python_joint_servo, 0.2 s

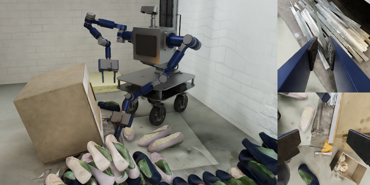R joints 14 69 -28 -108 75 45 30, 361 -149 383, 30 33 -90, 89 -44 14, 86. L joints -113 -113 144 -24 43 52 -99, 569 144 88, 62 18 -77, 26 -96 -2, 18. Camera 1574 1257 960, -70 -63 -34, -67 74 0
right.servo_j([0.252, 1.212, -0.488, -1.887, 1.317, 0.781, 0.516])
right.gripper.move(0.086)
left.servo_j([-1.970, -1.971, 2.515, -0.420, 0.744, 0.903, -1.723])
left.gripper.move(0.018)

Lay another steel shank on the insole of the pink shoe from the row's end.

left.servo_j([-1.972, -1.973, 2.515, -0.414, 0.745, 0.901, -1.726])
left.gripper.move(0.013)
